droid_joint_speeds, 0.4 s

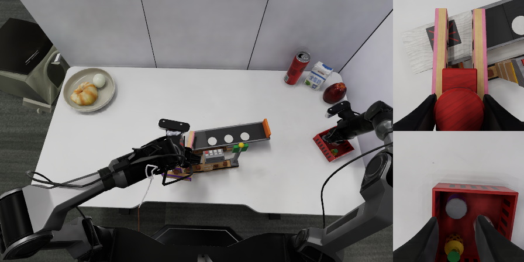R joints -28 113 -76 9 53 -64, 363 -455 71, 15 9 -98, 52 -86 0, 31. L joints -56 86 -68 19 64 -56, 229 74 191, 33 -2 -94, -12 -99 -2, 39. Camera 2 0 859, 42 3 -91, 4 -100 -1

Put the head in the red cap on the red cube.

[0.00, 0.00, 0.00, 0.00, 0.00, 0.00, 0.70, 0.01, 0.00, 0.02, 0.00, -0.02, 0.00, 1.00]
